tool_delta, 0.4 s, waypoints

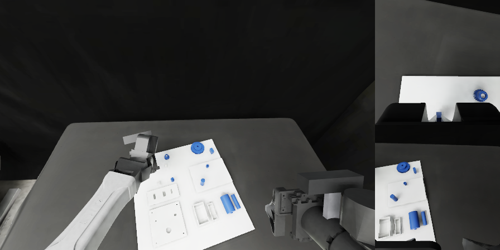R 238 428 83, -5 68 73, 100 -1 7, 73. L -150 598 269, -19 78 60, 95 0 30, 6. Camera 642, 1 77 63, 100 -1 0

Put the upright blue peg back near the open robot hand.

R500500500500500500499 L496500504500500500494
